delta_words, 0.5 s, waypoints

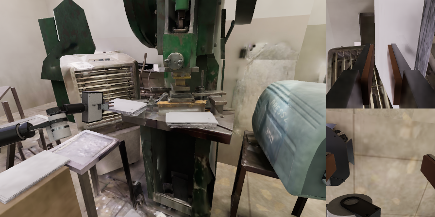R 543 203 -1, 1 100 -1, 94 -1 -33, 74. L -283 272 799, 41 21 89, -9 98 -19, 11. Base. Head 19 20. Camera 358, 0 35 94, 100 0 0

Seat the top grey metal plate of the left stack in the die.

R right 0 tipaway 0 L left 27 down 15 near 20 tipaway 11 ccw 1 tipright 5 open 1 B500500501 E499499
